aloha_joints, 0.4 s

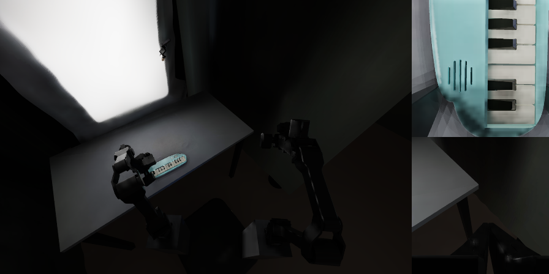R joints -1 70 75 -44 0 1, 353 -256 280, 77 -1 -64, -2 -100 -1, 0. L joints 36 104 64 -52 21 91, 281 377 20, 18 -30 -94, -83 -56 2, 78. Camera -112 38 863, 62 4 -78, 5 -100 -1
[0.623, 1.812, 1.111, -0.900, 0.362, 1.596, 0.90, -0.019, 1.219, 1.302, -0.773, -0.006, 0.010, 0.00]

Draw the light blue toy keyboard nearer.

[0.624, 1.784, 1.076, -0.896, 0.361, 1.604, 0.43, -0.019, 1.219, 1.302, -0.773, -0.006, 0.010, 0.00]
